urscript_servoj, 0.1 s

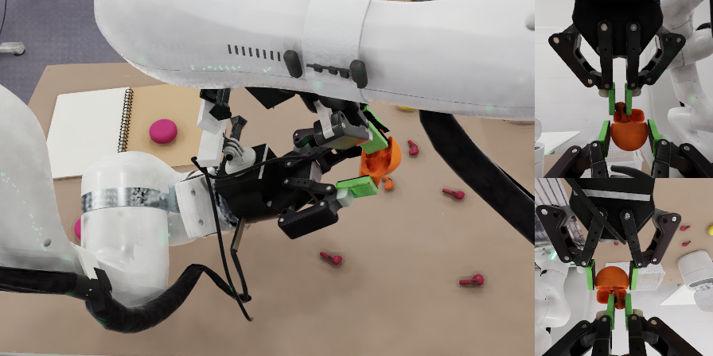R joints 36 18 27 -75 -26 63 -32, 363 -32 286, 0 -55 -83, 100 0 0, 16. L joints -34 7 9 -145 -121 74 153, 352 -31 250, -9 -89 45, -99 10 1, 49. Camera -12 18 694, 61 10 -78, 7 -99 -8
servoj([0.6245, 0.3192, 0.4788, -1.3048, -0.4559, 1.0948, -0.5528]) # right
rq_move(206) # right
servoj([-0.5908, 0.1292, 0.1487, -2.5251, -2.1035, 1.2873, 2.6787]) # left
rq_move(102) # left

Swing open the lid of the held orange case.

servoj([0.6299, 0.3274, 0.4815, -1.3004, -0.4542, 1.0967, -0.5425]) # right
rq_move(254) # right
rq_move(227) # left
